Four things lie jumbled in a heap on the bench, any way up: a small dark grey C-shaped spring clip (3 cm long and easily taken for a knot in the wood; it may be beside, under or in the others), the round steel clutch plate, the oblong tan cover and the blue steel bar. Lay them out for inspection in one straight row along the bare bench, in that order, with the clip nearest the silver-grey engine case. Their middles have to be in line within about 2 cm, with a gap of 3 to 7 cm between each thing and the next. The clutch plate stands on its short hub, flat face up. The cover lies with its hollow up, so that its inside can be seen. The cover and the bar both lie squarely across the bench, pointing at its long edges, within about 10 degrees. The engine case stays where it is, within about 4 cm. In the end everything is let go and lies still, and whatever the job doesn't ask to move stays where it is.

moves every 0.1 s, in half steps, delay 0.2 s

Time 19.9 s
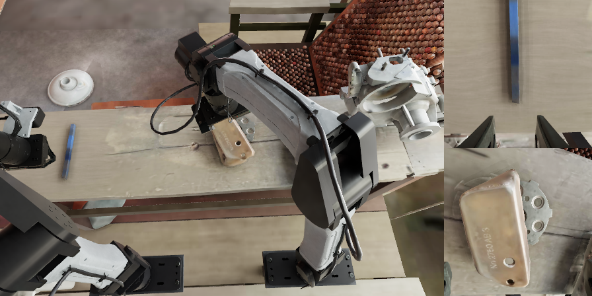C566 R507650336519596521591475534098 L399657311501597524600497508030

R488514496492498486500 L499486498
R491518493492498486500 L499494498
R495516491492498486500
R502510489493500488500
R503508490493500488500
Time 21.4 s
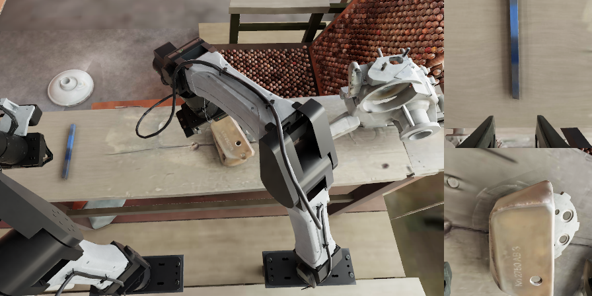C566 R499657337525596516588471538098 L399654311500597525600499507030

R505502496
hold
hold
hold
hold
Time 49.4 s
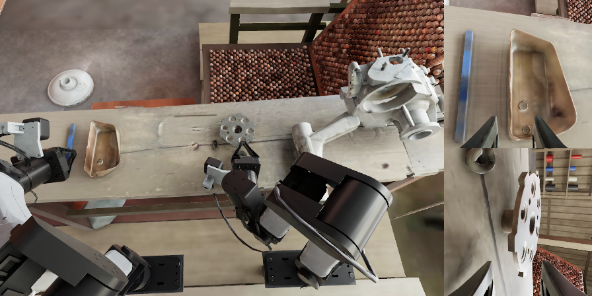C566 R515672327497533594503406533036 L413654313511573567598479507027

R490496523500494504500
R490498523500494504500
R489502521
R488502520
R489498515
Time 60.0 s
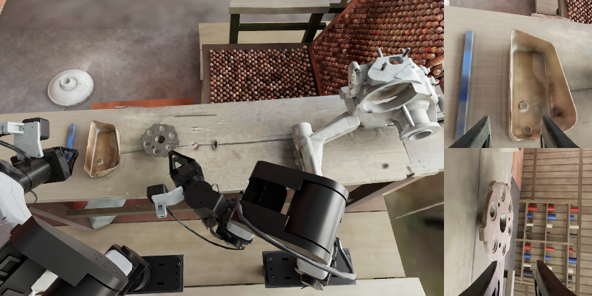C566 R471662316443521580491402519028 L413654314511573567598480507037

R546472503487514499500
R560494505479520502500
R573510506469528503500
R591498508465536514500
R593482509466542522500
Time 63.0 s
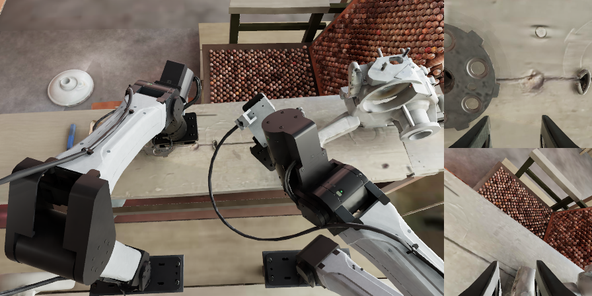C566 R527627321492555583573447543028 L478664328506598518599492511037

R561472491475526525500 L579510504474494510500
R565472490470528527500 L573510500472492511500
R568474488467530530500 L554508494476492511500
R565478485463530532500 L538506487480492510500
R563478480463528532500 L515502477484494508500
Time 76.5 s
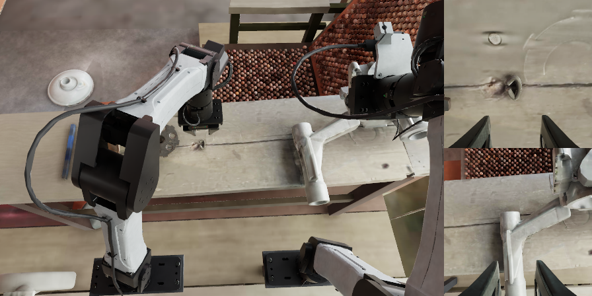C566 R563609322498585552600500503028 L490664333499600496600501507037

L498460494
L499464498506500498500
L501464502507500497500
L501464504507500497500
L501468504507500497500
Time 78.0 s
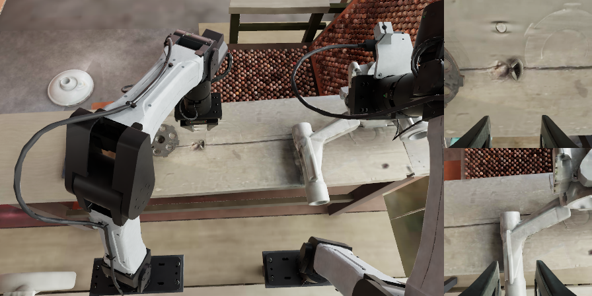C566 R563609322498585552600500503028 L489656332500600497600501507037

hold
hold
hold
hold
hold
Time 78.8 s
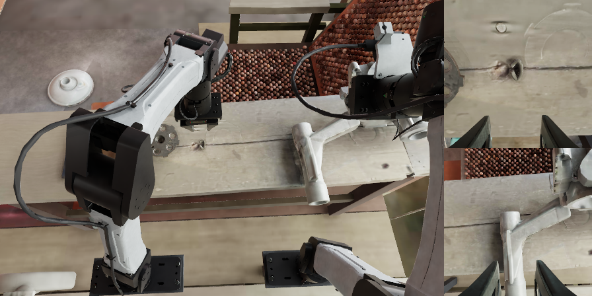C566 R563609322498585552600500503028 L489656332500600497600501507037

done
